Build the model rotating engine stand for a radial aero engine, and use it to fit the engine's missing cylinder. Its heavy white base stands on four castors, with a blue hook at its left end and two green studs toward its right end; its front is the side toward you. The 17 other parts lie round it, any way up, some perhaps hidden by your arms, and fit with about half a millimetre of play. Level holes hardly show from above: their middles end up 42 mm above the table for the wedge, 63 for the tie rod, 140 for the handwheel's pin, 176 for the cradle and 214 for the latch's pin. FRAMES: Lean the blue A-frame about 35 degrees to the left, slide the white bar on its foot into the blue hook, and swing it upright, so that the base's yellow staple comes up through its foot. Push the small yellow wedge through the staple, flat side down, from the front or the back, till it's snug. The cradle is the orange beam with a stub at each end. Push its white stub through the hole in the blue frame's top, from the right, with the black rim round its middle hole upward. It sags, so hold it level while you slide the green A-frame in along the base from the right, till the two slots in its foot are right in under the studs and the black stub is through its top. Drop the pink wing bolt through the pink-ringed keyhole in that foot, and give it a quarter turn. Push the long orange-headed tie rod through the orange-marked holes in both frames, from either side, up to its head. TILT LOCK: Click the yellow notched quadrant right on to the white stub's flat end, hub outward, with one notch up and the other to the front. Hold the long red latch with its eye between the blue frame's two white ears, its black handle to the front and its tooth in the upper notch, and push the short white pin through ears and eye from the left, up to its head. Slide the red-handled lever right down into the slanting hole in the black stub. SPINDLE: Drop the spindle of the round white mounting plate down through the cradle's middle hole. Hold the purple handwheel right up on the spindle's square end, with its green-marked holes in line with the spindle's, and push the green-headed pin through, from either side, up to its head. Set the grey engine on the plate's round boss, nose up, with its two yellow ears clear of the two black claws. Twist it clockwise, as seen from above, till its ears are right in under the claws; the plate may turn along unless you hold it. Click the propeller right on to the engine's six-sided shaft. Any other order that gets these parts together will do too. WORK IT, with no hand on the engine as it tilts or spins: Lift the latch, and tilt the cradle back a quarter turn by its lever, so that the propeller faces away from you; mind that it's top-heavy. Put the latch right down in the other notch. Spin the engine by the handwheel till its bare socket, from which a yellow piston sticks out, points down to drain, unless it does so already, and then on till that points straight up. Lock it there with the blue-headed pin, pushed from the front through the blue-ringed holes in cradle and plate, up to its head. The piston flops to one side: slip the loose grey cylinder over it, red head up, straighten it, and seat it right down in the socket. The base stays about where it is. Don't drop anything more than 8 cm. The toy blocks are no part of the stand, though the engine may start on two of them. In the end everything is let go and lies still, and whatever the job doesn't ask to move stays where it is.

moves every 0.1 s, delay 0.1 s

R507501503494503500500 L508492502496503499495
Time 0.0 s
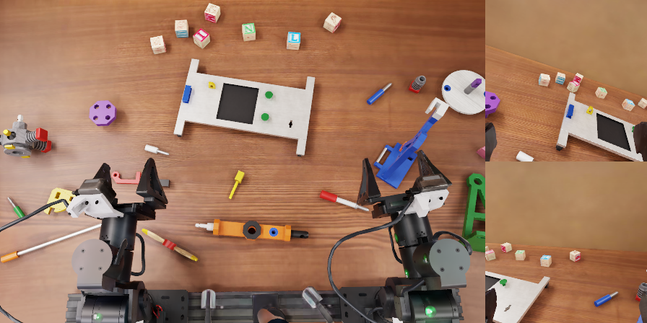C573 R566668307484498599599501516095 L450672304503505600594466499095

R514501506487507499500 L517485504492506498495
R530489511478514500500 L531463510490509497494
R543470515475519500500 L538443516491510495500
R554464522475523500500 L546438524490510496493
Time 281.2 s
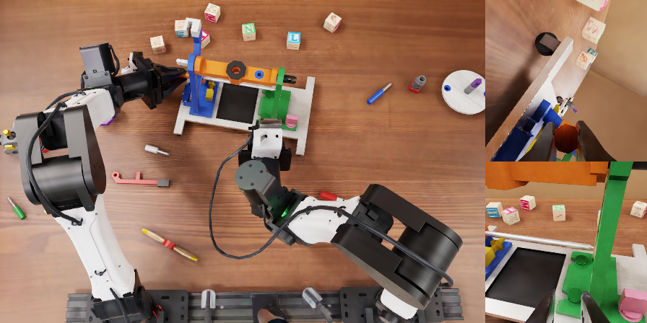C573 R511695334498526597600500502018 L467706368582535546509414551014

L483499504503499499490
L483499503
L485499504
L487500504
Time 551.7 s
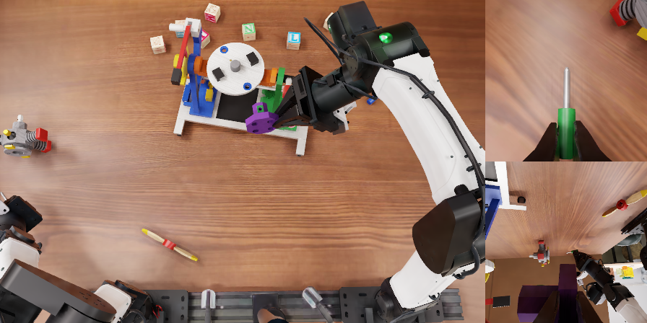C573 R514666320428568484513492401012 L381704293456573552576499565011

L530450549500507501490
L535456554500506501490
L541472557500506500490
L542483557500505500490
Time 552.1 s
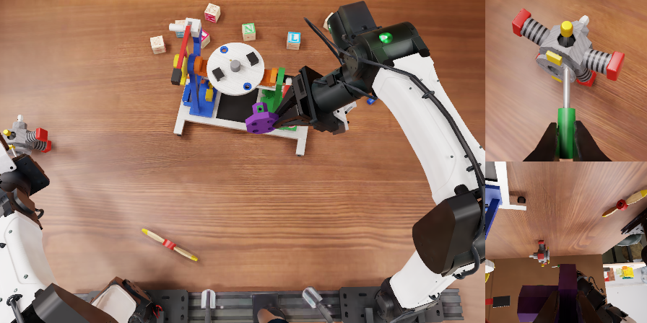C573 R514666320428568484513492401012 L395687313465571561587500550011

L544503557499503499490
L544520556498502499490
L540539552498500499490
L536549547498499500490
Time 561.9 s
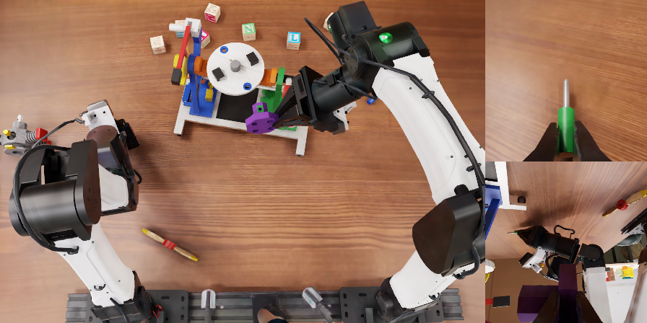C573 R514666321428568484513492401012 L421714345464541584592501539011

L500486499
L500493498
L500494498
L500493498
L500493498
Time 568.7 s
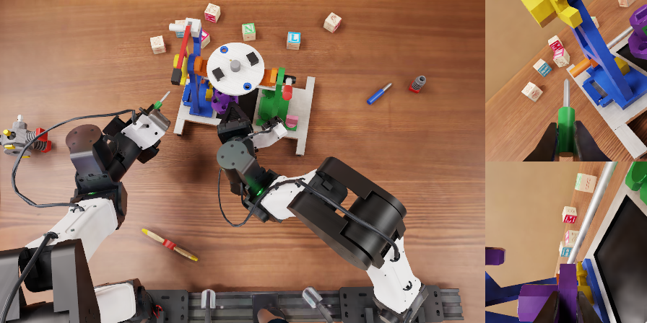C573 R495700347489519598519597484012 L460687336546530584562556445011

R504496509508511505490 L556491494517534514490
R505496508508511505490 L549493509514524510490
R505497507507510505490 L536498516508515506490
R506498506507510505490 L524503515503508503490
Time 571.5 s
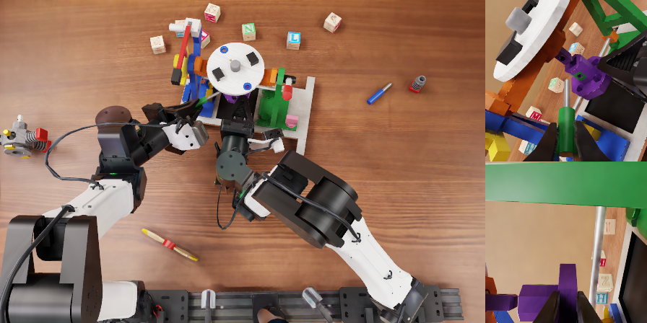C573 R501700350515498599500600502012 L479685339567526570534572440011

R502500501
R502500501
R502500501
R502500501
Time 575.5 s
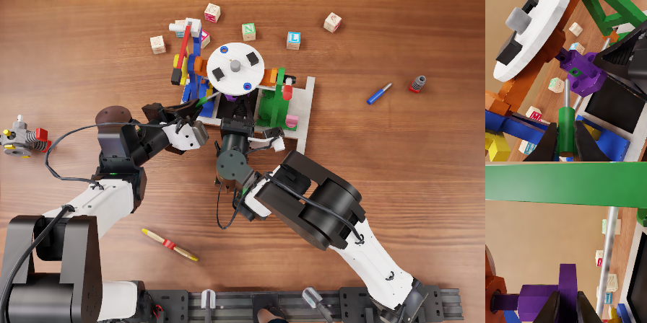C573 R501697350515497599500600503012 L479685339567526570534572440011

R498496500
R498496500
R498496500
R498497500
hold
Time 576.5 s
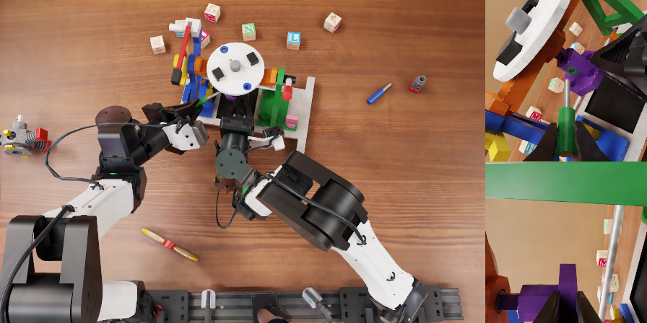C573 R501696350515498599500600502012 L479685339567526570534572440011

R499493499
R499495499
R499496499
R500496499
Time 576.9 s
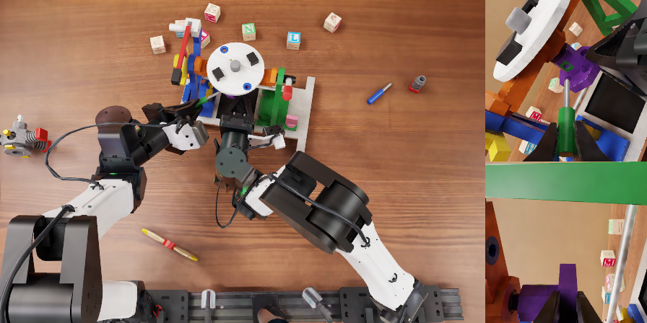C573 R501694350515497599500600503012 L479685339567526570534572440011

R500495500
R500497500
hold
hold
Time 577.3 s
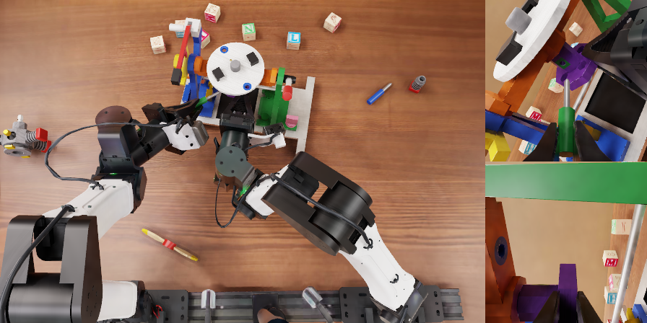C573 R501692350515497599500600503012 L479685339567526570534572440011

hold
L502501505501501499490
L504501509
L506501511
L505499509
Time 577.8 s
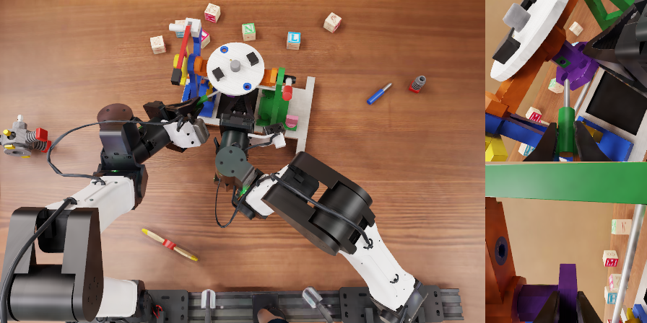C573 R501692350515497599500600503012 L480686341568526569534572440011

L505497508
L506498507
L507498506
L506499506
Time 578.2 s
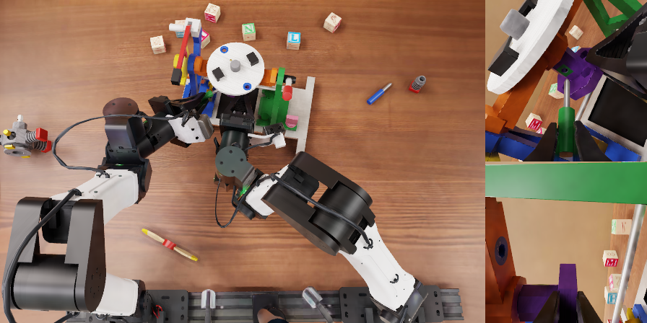C573 R501692350515497599500600503012 L483686343569525568533573440011

L503499505
L500498504
L499499503
L499498503
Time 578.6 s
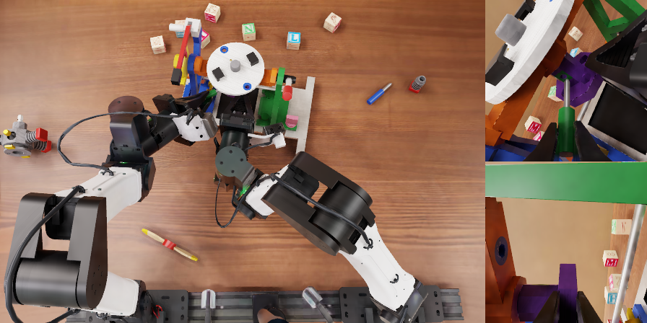C573 R501692350515497599500600503012 L484686344568525568533573440011

L499499502
L499499502
hold
hold
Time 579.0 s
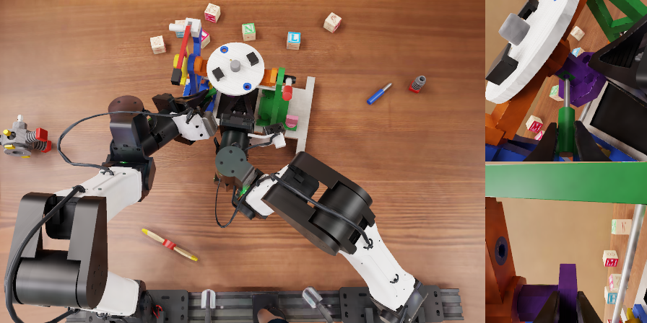C573 R501692350515497599500600503012 L483686344568525569534573440011

hold
hold
L501499501
L503499501501501500490
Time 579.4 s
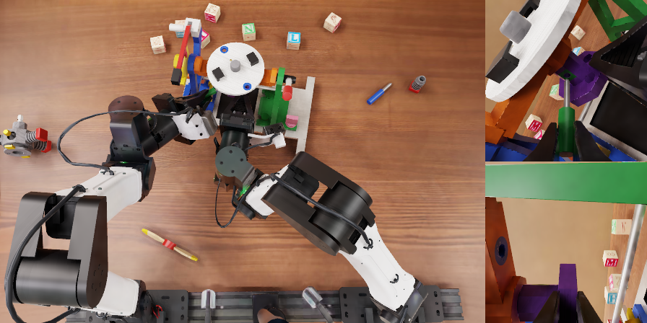C573 R501692350515497599500600503012 L483686345568525569534572440011

L504499502
L504500502
L504500502
L504499502
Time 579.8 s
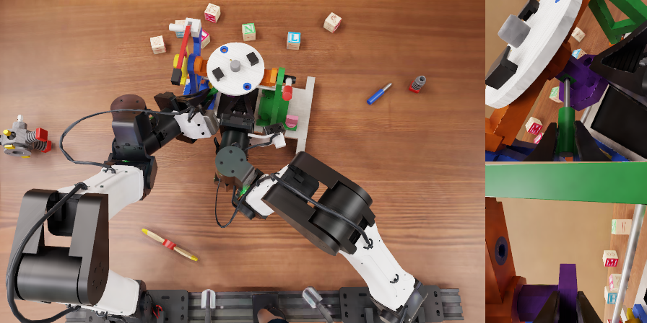C573 R501692350515497599500600503012 L485686345568524569534573440011

L504499501
L504499501
L504498501501501499490
L505498500
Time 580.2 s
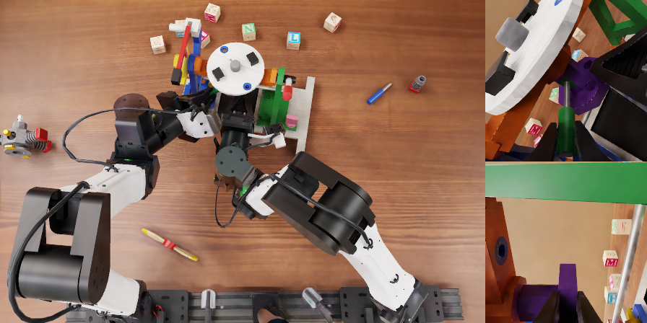C573 R501692350515497599500600503012 L486686346568524569534573441011

L504498500
L503498499
L503498499
L502498499
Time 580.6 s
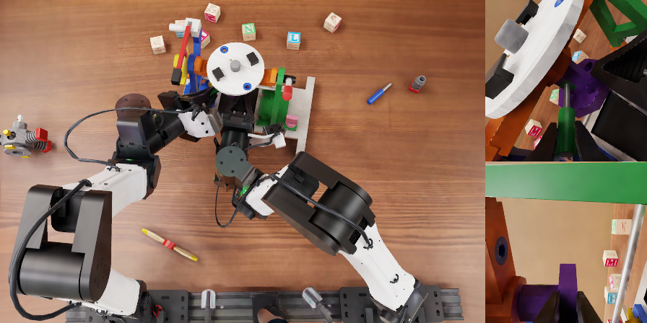C573 R501692350515497599499600503012 L486686346568524569535573441011

L502498499
L502498499
L502498499
L502498499
L502498499
L502498499
L502498499
L502498499
L502498499
L504498500
L505498501
L507498502
L507498502
L507498502
L507498502
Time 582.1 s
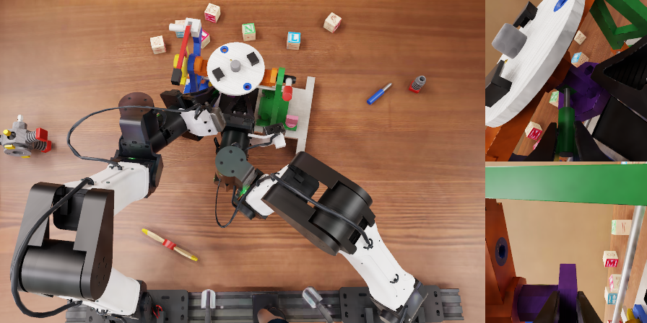C573 R501692350516497599499600503012 L487686347568524569534573441011

L505498501
L504498501
L503498500
L503498500
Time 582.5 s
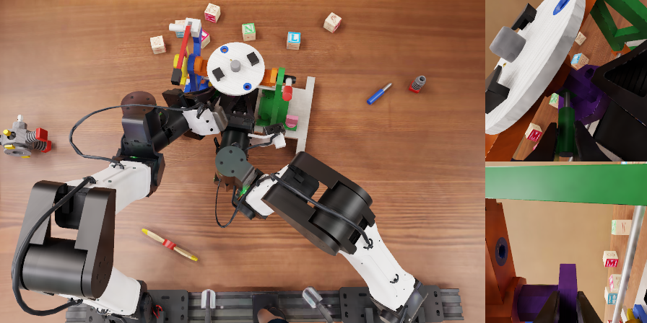C573 R501692350516497599499600503012 L489686347568524569534573441011

L503498500
L503498500
L502498500
L502498500
L502498500
L501498500
L501498499
L501498499
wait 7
L502499501
L504499502
L506499503
L508499504
L508499504
L508499504
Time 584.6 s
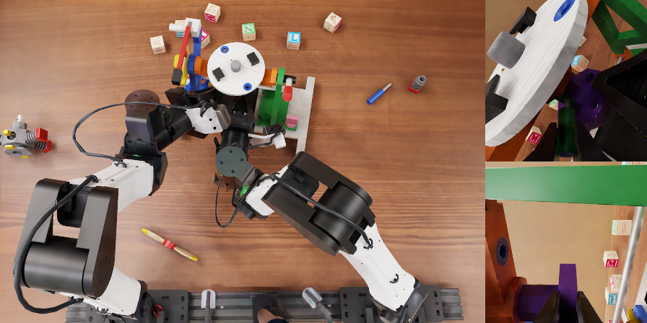C573 R501692350516497599499600503012 L490686348568524569534573441011

L508499504
L509499504
L507499503
L505499502
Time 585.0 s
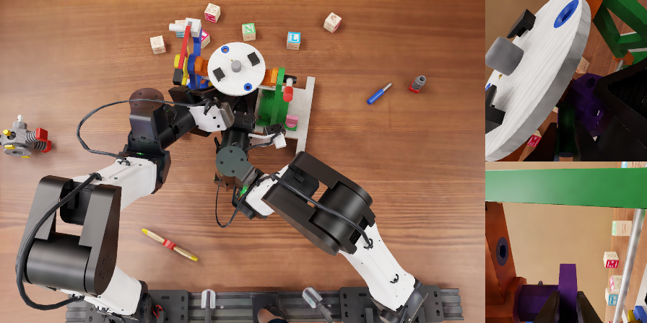C573 R501692350516497599499600503012 L491686349568524569535573441011

L504499502
L504499502
L503499501
hold
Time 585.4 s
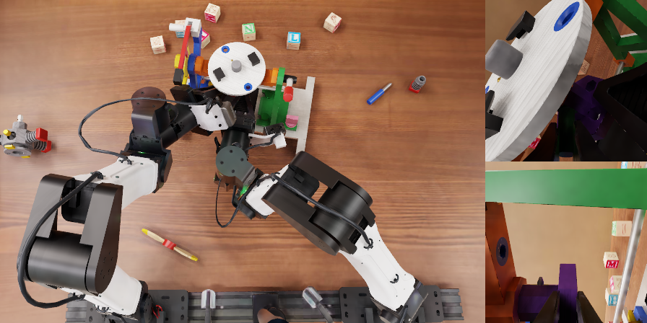C573 R501692350516497599499600503012 L492686349568524569534573441011

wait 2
L501500500500501500514
L501500500500501500514
L501500500500501500511
hold
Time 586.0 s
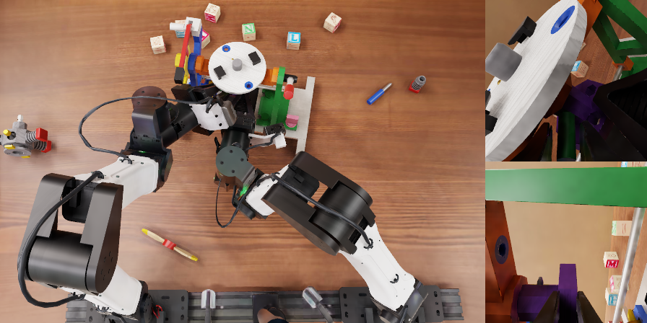C573 R501692350516497599499600503012 L493685349569524568535572440021

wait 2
L497502501
L495503502501499502500
L491501497
L487500492
L487500491
L484499488
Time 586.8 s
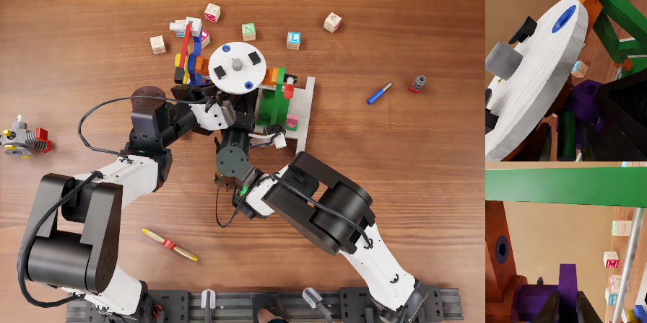C573 R501692350516497599499600503012 L492685348570524568535571439023

L481498486
L480498486
L478500488501497502500
L478502490501496502500
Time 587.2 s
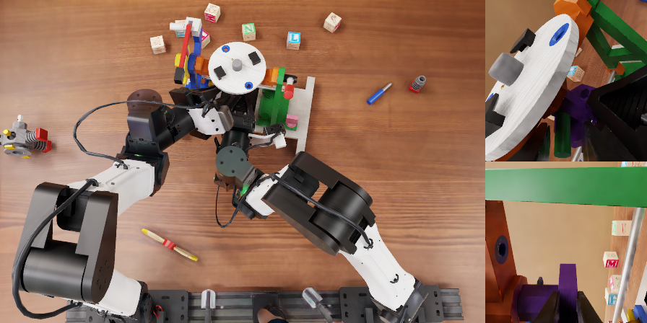C573 R501692350516497599499600503012 L492683345572523565533571438023

L476503492500495503500
L475504493500494503500
L474505494500494503500
L475507496499493503500
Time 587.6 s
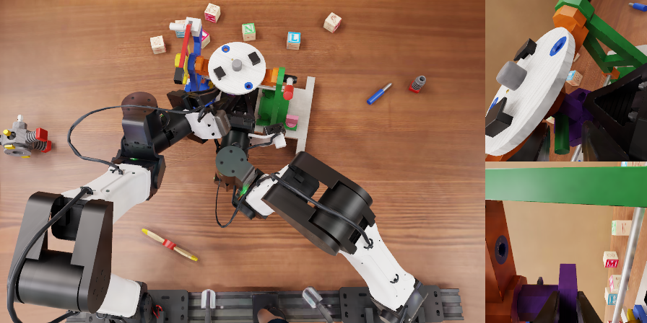C573 R501692350516497599499600503012 L491681343574521564532572438023

L477508498499493503500
L478509499499492503500
L478509499499492503500
L478510499499492503500
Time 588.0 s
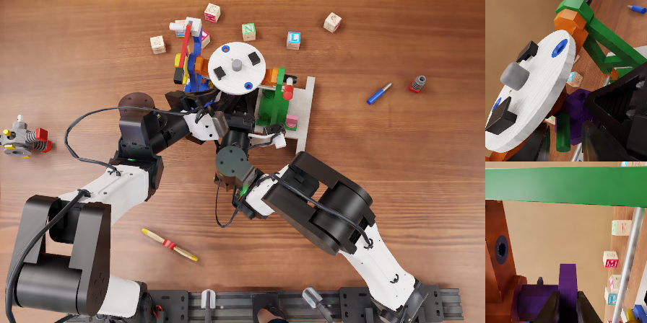C573 R501692350516497599499600503012 L491681342574521563532572438023

L478510499499492503500
L482510500499493503500
L487511501498494503500
L491510502498495502500
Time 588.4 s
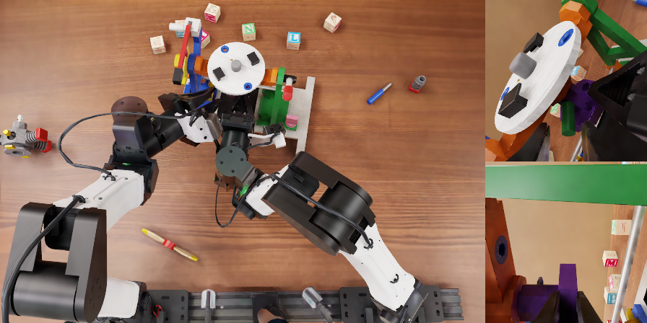C573 R501692350515497599500600503012 L487682342572522566533573440023

L494506502498497501500
L497505501498498501500
L499504500
L500502500
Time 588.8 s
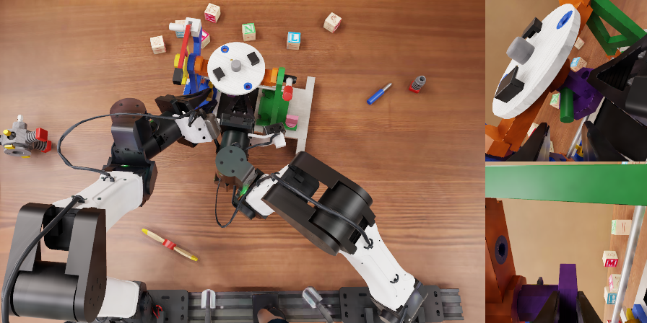C573 R501692350515497599500600503012 L486683342569523568534573441023

hold
hold
hold
hold
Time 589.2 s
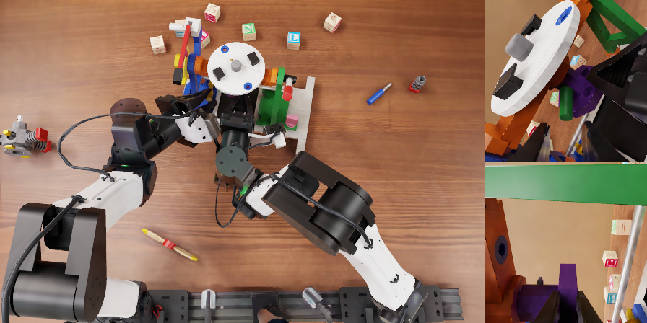C573 R501692350515497599500600503012 L486683342569524568534573440023

L491498492498499499500
L481496484496497499500
L465496482489488498508
L456496484482481497508
L449501492475472496507
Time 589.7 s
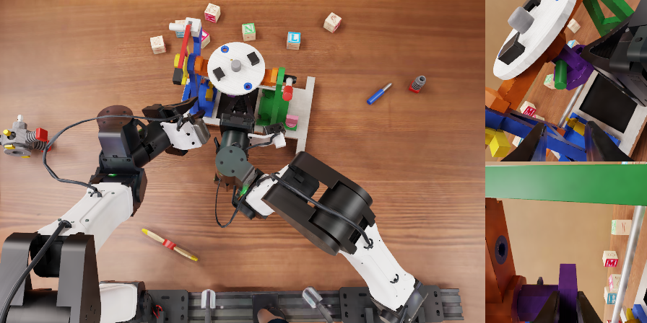C573 R501692350515497599500600503012 L476685335561535571541563434031

L445503501471465496500
L443499509471461498506
L439491515473457500500
L436487514475455503506
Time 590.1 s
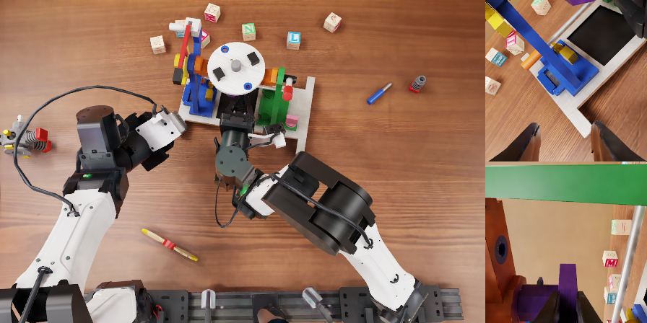C573 R501692350515497599500600503012 L457690331532567567568532435039

L434488511475454505500
L432490509475454508505
L431491507475454511500
L429487507477454515506
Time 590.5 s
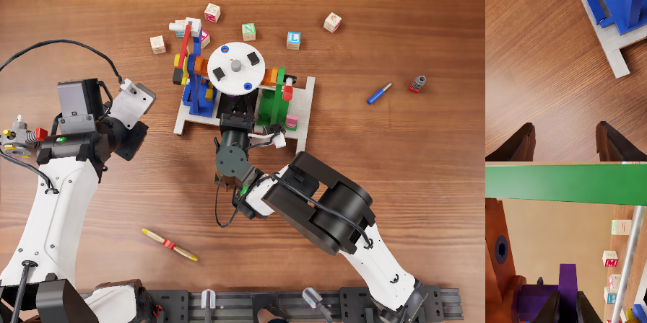C573 R501692350515497599500600503012 L441688330504587549587521456044

L428485507479455519500
L426485510480457523500
L425487512481458526500
L424493517483462529500
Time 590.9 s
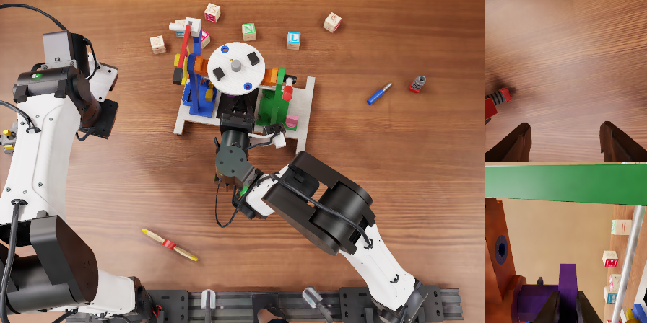C573 R501692350515497599500600503012 L421685330473595513594529485048

L423499520484465532500
L426510521485470532500
L429519521487475532500
L440525517491481528500
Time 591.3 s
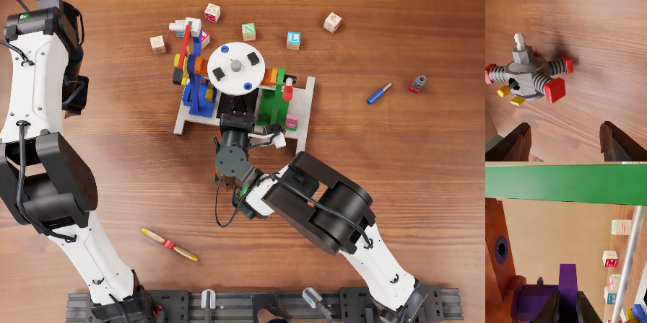C573 R501692350515497599500600503012 L400689336448583480585553502048

L449526513494487524500
L463519508497491517500
L472513504499495512500
L482506503501497509500
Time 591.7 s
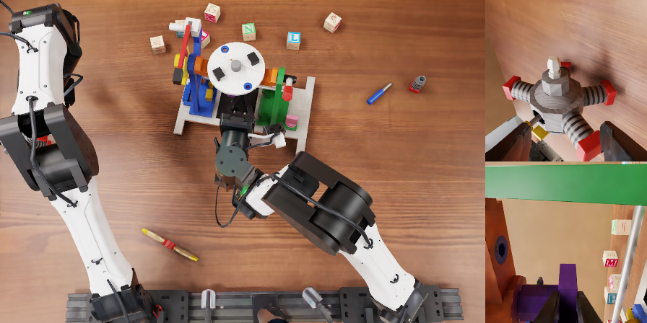C573 R501692350515497599500600503012 L388697338438572468575566505048

L489503503501498506500
L493504502500498505500
L495504502500498504500
L495505503501498504500
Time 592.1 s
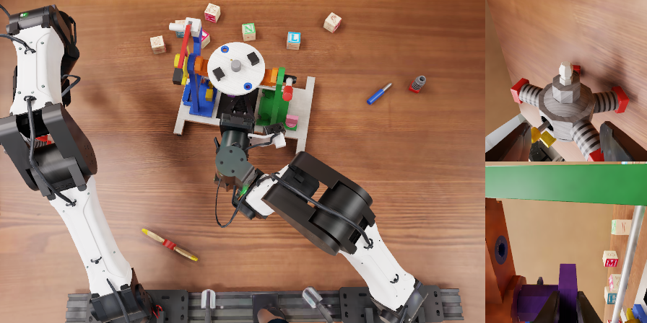C573 R501692350515497599500600503012 L386697338436570468573568506048

L495505503501498503500
L496505502
L497502502
L498500501
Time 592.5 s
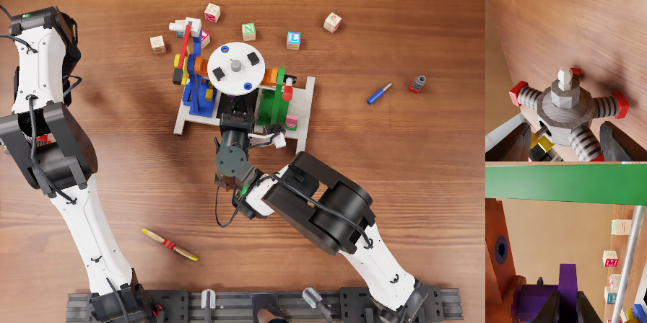C573 R501692350515497599500600503012 L385698338435569468571570507048

hold
hold
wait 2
L494506497
L489512494
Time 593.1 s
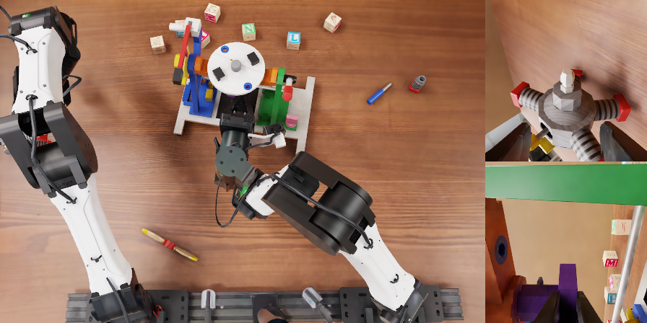C573 R501692350515497599500600503012 L385698339435569469570570509048

L488514490
L490510488496502499500
L493505491497503500500
L495502492497503499500
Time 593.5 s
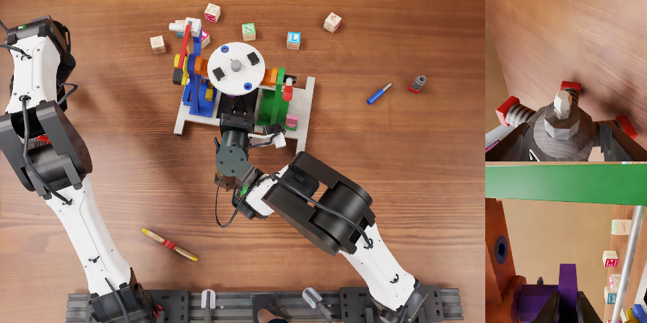C573 R501692350515497599500600503012 L380706336435569467570571509048

L496497493498502499500
L497493495
L497494495
L497495496
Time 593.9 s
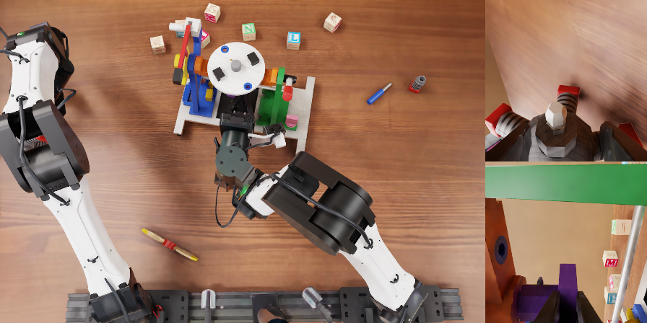C573 R501692350515497599500600503012 L379707335436569466570571509048

L496496495
L497495495
L499493495
L501491497
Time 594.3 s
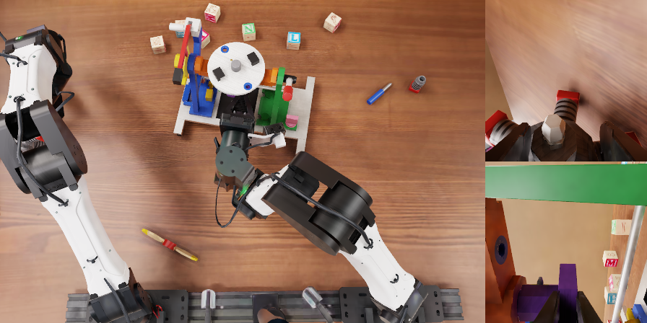C573 R501692350515497599500600503012 L377709335436569466571570509048

L501490498
L501489498
L501489498
L501490499
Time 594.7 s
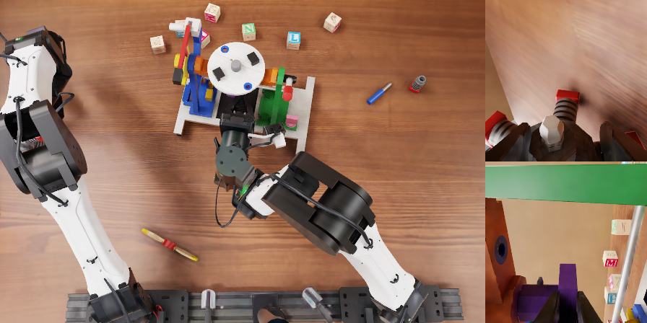C573 R501692350515497599500600503012 L377709334436569466571570507048

L501492500
L501495500
hold
hold
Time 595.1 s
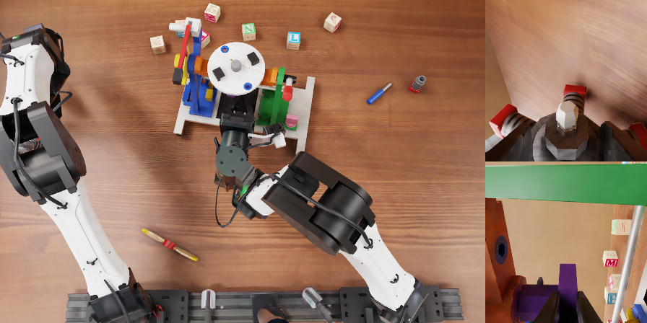C573 R501692350515497599500600503012 L377707334435569467571570507048

hold
L501501500500501500464
L500501500500500500464
L501501500500500500483
